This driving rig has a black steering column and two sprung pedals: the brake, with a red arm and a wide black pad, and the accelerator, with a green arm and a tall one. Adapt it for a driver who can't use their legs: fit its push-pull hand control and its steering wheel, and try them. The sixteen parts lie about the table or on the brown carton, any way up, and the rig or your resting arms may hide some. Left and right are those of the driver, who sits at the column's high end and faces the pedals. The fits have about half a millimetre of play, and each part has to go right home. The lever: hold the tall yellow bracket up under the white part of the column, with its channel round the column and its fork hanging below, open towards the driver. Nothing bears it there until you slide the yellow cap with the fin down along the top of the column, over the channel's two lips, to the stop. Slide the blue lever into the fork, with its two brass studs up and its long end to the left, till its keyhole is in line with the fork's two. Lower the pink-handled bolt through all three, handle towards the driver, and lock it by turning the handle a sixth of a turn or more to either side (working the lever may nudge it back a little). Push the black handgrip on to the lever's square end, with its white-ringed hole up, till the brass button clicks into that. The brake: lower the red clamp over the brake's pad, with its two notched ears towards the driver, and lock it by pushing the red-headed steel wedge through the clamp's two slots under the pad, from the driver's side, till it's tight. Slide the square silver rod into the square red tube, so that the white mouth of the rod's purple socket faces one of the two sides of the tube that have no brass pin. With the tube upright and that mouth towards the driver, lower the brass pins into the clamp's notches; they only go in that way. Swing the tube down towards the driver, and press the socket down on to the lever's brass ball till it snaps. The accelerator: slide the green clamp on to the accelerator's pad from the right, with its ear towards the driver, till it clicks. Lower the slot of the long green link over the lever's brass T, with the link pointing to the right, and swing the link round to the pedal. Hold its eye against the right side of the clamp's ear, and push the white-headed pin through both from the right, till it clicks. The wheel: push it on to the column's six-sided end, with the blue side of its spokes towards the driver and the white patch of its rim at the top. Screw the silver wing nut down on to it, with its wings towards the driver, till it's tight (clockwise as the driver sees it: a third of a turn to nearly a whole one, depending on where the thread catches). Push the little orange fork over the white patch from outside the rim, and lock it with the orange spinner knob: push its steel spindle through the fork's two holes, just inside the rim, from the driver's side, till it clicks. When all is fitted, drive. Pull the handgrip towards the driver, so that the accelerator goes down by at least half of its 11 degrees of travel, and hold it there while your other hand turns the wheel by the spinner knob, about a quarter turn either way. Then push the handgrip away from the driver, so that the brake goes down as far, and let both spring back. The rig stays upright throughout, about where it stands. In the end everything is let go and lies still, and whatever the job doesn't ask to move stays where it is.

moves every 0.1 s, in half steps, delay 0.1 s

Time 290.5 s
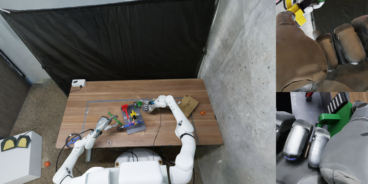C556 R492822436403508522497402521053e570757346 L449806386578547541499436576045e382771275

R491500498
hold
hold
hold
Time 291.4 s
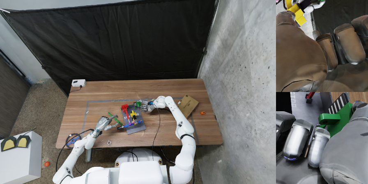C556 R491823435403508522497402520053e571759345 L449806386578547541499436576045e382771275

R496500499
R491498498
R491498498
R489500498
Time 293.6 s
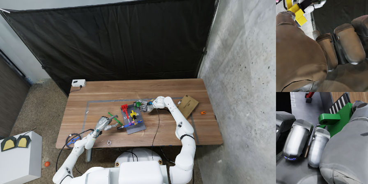C556 R490823435403508523496402519053e571760345 L449806386578547541499436576045e382771275

R480498493
R478496492
R478498490
R476498490
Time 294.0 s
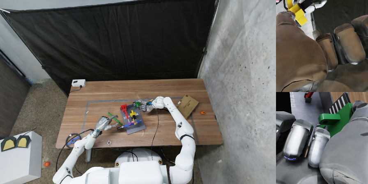C556 R488823435403509524496402519053e570760344 L449806386578547541499436576045e382771275

R475498488
R475498488
R475498486
R475500486
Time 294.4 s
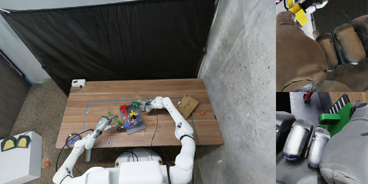C556 R487823435403508524496402519053e570761344 L449806386578547541499436576045e382771275

R473500485
R473500485
R500500500500500500490
R500500500
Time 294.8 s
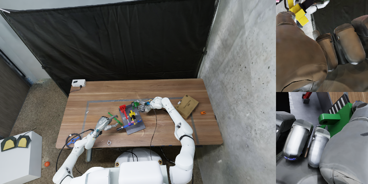C556 R485823435403508525496402519053e569761344 L449806386578547541499436576045e382771275

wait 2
L496508523491488496495
L492516544480476491495
L493520548475474486500
L496520543475476484500
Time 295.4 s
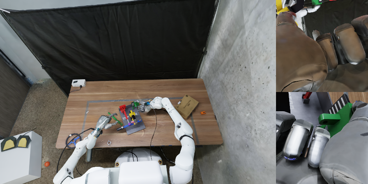C556 R485823435403508525496402519053e569761344 L447808392576548545488443581043e383772273

L496518545474480482500
L496516545472484481500
L495514548472486479500
L497512547474488478500
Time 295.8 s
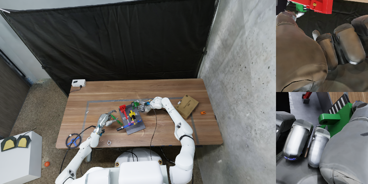C556 R485823435403508525496402519053e569761344 L445813401575547546470463588043e385775273

L498512545473492476500
L496512545473496474500
L492514546475498474500
L491514548475498472500
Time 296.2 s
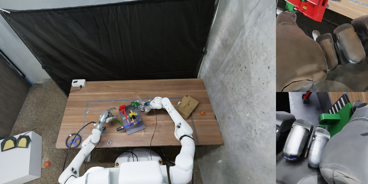C556 R485823435403508525496402519053e569761344 L444816410581542541461487591043e388778276

L491514548477500472500
L490512547478502471500
L504512544481504475500
L515510540486504480500
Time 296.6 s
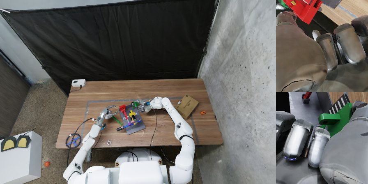C556 R485823435403508525496402519053e569761344 L443820418589531533462511592043e392781283

L520510533491502485500
L512506520495500493500
L512504512
L516502509
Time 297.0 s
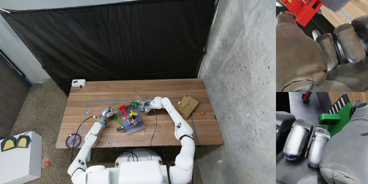C556 R485823435403508524496402519053e569761344 L446821423592526530464520591043e396784289

L520504507
L515506505
L513506506
L513504506
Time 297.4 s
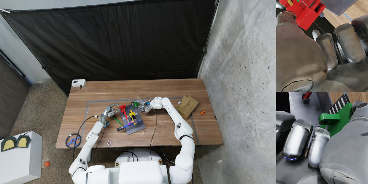C556 R485823435403508524496402519053e569761344 L449822424592525530464520591043e397784290

L515504505
L511504504
L505502503
hold
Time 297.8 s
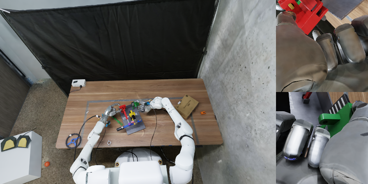C556 R485823435403508524496402519053e569761344 L451823425592525530464520591043e399785291

hold
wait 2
L500502500500500500460
L500502500500500500460
L500500500500500500487
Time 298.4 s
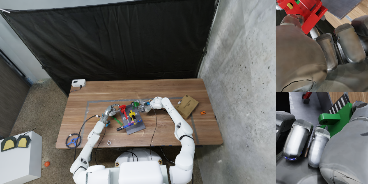C556 R485823435403508524496402519053e569761344 L451823425592525530464520591016e399785291

L500500500500500500487
L500500500500500500487
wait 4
R507500503
R513500504
R519500503 L506500499500502500490
R523500504500498500490 L512500500500504500490
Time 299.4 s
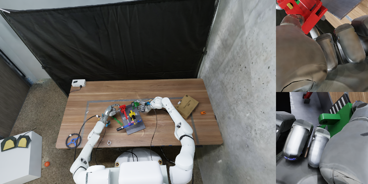C556 R485823435403508524496402519053e570761344 L451823425592525530464520591016e399785292

R525500506 L516500501
R530500509500500500490 L522500500500506500490
R522500508 L518500497
R522500510 L520500496
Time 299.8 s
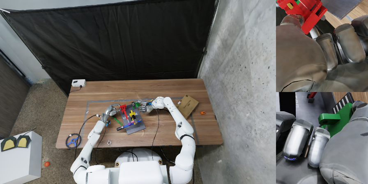C556 R488823434402507521497402519053e571760345 L452823426592526529465520592016e399785293

R522498508500502498490 L524502496500506498490
R522498508 L524502496500506498490
R522498510500500500490 L525500493500506500490
R524500508 L527502493500508500490
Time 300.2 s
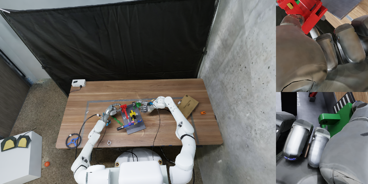C556 R490823433402508520496402520053e571759345 L453823426593526528467520592016e400785294

R522500510 L527502493500508500490
R514498508 L523500492
R510498508 L519502490
R510498508 L519502490
